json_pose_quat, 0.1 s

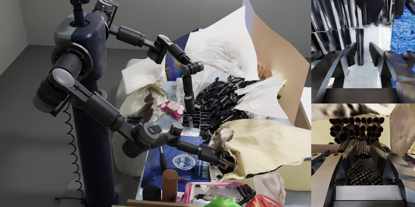R 751 -188 55, 95 1 -31, 1 -100 0, 34. L 529 139 26, 14 -1 -99, -11 -99 0, 31. Camera 502 -1497 1273, -9 82 -56, 99 11 0
{"right": {"position": [0.751, -0.188, 0.055], "rotation": [0.003, -0.811, -0.002, -0.586], "gripper": 0.034}, "left": {"position": [0.529, 0.139, 0.026], "rotation": [0.004, 0.996, -0.053, 0.072], "gripper": 0.031}}

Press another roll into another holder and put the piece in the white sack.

{"right": {"gripper": 0.037}, "left": {"position": [0.529, 0.137, 0.027], "rotation": [0.005, 0.996, -0.050, 0.071], "gripper": 0.033}}
